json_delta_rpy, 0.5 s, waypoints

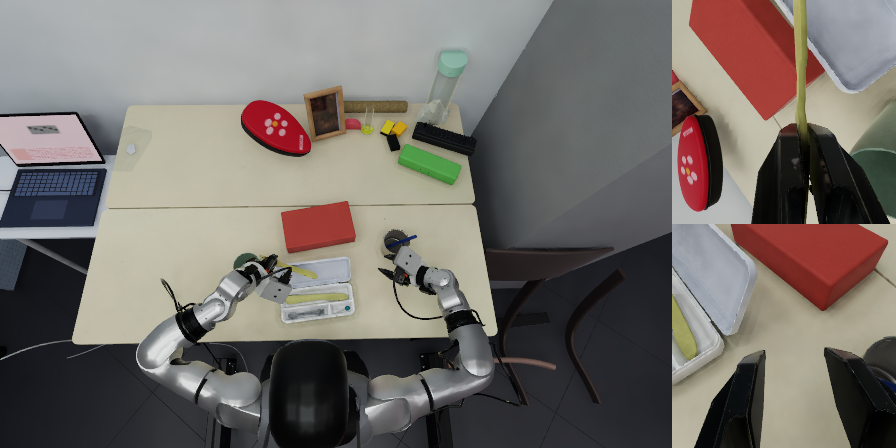R 317 -168 106, 41 74 -53, 88 -48 1, 34. L 303 113 161, 54 -31 -78, -61 50 -62, 4. Camera 73 -30 1009, 36 -1 -93, 1 -100 1

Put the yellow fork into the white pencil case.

{"right": {"position": {"x": 0.1, "y": -0.1, "z": -0.1}, "grip": 0.42}, "left": {"position": {"x": -46.7, "y": -42.6, "z": -79.9}, "rotation": {"roll": -22.3, "pitch": 16.7, "yaw": 14.9}, "grip": 0.00}}
